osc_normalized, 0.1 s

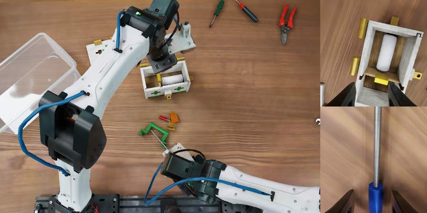R 95 -54 14, 13 12 -98, 65 -76 0, 37. L 409 7 147, 19 -23 -96, -92 -38 -9, 32. Camera 62 27 786, 31 0 -95, -2 -100 0

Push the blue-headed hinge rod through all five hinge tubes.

[0.000, 0.002, 0.006, 0.003, 0.005, 0.003, 0.36, 0.005, 0.050, 0.026, -0.022, -0.036, 0.098, -0.25]
